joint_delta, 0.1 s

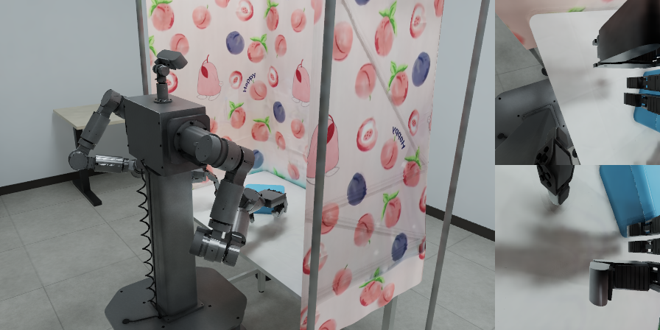R joints -116 85 -143 123 104 33 56, 367 -150 42, 2 25 -97, -98 20 3, 121, tips -60 -30 151, -101 -167 147, -78 -189 142, -6 -90 63. L joints 125 90 108 111 -27 -2 -139, 207 137 78, -18 -16 -97, 97 14 -20, 122, tips -62 49 146, -91 186 128, -70 213 122, -11 105 32. Camera -674 -1444 874, 55 76 -34, 81 -59 0

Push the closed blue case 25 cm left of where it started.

R547523504458525509500503t500500500m500501500r500500500 L500500500500500500500502t500500500i500499500m500501500r500500500
